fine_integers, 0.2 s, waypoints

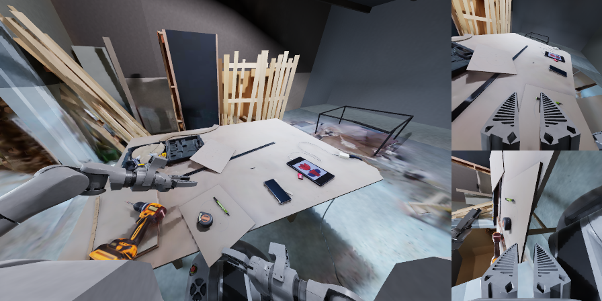R 70 22 9, 46 73 -50, -27 -42 -87, 43. L 324 203 147, 49 -65 -58, -68 -70 21, 59. Base. Camera -114 28 612, 84 0 -55, 0 -100 -1
7029,2187,858,-20273,5877,-3376,4274,32409,20329,14747,22816,-7883,10343,5914,0,0,0

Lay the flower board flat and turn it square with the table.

7611,2795,817,-20277,5882,-3386,4374,32413,20332,14752,22821,-7879,10340,5884,0,0,-1
